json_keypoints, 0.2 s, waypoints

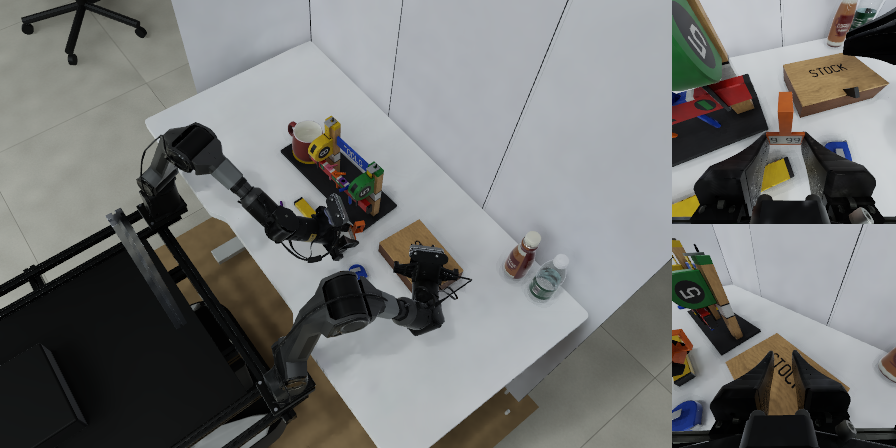R 413 -268 102, 65 68 -34, 72 -70 0, 22. L 306 -114 65, 74 -22 -63, -31 -95 -3, 39. Camera -151 -672 1291, 31 42 -85, 81 -59 0
{"right": {"points": [334.1, -349.6, 142.9, 397.5, -253.7, 102.5, 427.9, -283.1, 102.4]}, "left": {"points": [216.6, -86.9, 140.5, 296.4, -141.7, 63.6, 314.9, -85.8, 65.6]}}

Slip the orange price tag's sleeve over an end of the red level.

{"right": {"points": [335.5, -351.2, 143.0, 400.5, -256.5, 102.3, 430.6, -286.5, 102.7]}, "left": {"points": [220.1, -106.1, 131.0, 317.7, -126.7, 63.6, 320.3, -106.8, 64.2]}}
